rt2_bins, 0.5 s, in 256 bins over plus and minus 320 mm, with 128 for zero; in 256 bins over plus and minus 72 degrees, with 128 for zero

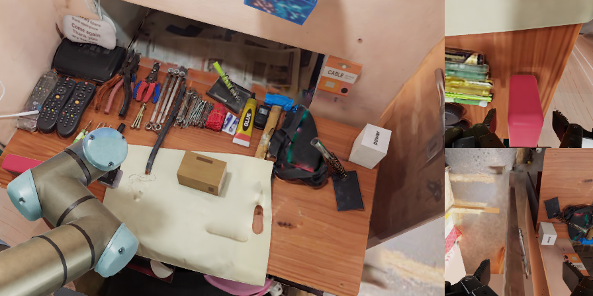R 371 -355 434, 49 2 -87, -3 100 1, 87. L 306 473 70, -5 58 -81, -100 -8 0, 71. Camera 131 18 909, 39 13 -91, 31 -95 0

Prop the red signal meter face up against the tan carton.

0 128 128 128 128 128 128 2 128 129 126 128 128 128 64
